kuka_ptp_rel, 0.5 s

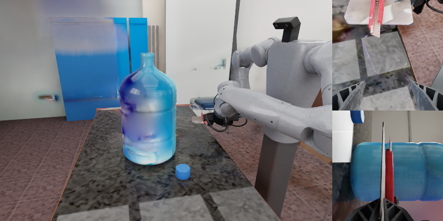R joints -113 -10 25 -104 -33 18 -77, 219 -253 126, 89 45 1, 0 -1 100, 2. L joints 44 -42 -25 -116 -26 39 -51, 284 -31 174, -10 -67 -74, -99 15 0, 50. Camera 619 801 571, -12 -93 -34, -99 13 0

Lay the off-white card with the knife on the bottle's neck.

R: PTP_REL {A1 2.60, A2 23.99, A3 1.67, A4 -14.68, A5 8.77, A6 -6.94, A7 -2.80}
R: GRIP(0.0)
L: GRIP(49.9)
